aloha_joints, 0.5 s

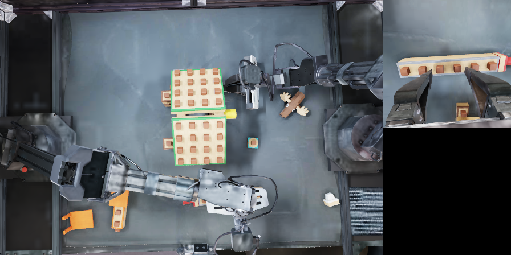R joints -40 22 49 131 48 -164, 168 -77 11, 0 87 -48, -100 0 0, 0. L joints -11 49 -42 -12 79 74, -157 -90 54, -20 -2 -98, -9 100 0, 56. Camera -8 15 856, 7 1 -100, -3 -100 -1
[-0.195, 0.853, -0.738, -0.210, 1.384, 1.295, 0.86, -0.701, 0.376, 0.862, 2.293, 0.830, -2.859, 0.00]

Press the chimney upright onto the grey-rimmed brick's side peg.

[-0.195, 0.862, -0.730, -0.212, 1.375, 1.304, 0.87, -0.701, 0.376, 0.862, 2.293, 0.830, -2.859, 0.00]
